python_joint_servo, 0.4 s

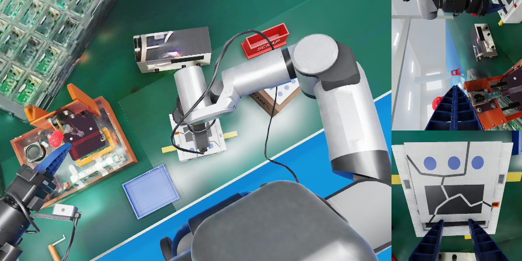R joints -78 -41 86 -95 107 -68 1, 353 -89 99, 0 0 -100, 28 96 0, 41. L joints 9 84 -2 -109 -16 -40 98, 390 223 357, 49 -83 -27, -14 23 -96, 0. Camera 179 2 1071, 14 -8 -99, -49 -87 0
right.servo_j([-1.364, -0.722, 1.504, -1.660, 1.861, -1.194, 0.023])
right.gripper.move(0.041)
left.servo_j([0.155, 1.473, -0.029, -1.899, -0.285, -0.697, 1.711])
left.gripper.move(0.000)

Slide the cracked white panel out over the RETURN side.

right.servo_j([-1.356, -0.727, 1.523, -1.776, 1.911, -1.212, 0.133])
right.gripper.move(0.042)
left.servo_j([-0.183, 1.495, -0.174, -1.773, -0.364, -0.730, 1.507])
